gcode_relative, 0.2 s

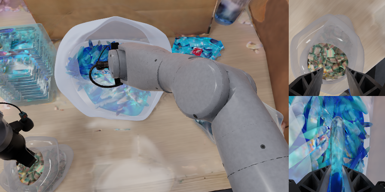R 636 23 95, 59 19 -79, 80 -3 59, 14. L 307 279 175, 0 0 -100, -68 -73 0, 30. Camera 97 -15 843, 46 -7 -88, -14 -99 0

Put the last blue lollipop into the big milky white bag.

T1 G91 G1 X-0.3 Y-0.1 Z-12.0 A0.0 B0.0 C0.0 S6.7
T2 G91 G1 X0.0 Y0.0 Z0.0 A0.0 B0.0 C0.0 S29.4
